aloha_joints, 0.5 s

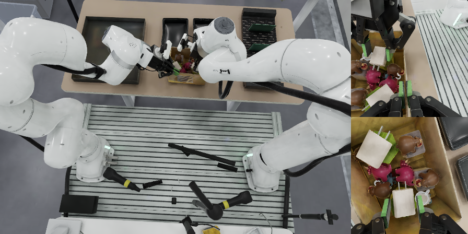R joints 32 -8 9 -143 3 150 -31, 394 -64 81, 18 18 -97, 94 -32 12, 41. L joints -87 -15 48 -149 -71 150 118, 343 30 95, -6 -76 -64, -100 7 0, 3. Camera -203 7 988, 34 1 -94, 5 -100 0
[-1.520, -0.259, 0.846, -2.605, -1.238, 2.625, 2.068, 0.04, 0.567, -0.136, 0.164, -2.497, 0.056, 2.624, -0.546, 0.51]

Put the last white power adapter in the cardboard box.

[-1.520, -0.259, 0.846, -2.605, -1.238, 2.625, 2.068, 0.00, 0.542, -0.283, 0.124, -2.466, 0.098, 2.424, -0.566, 0.66]
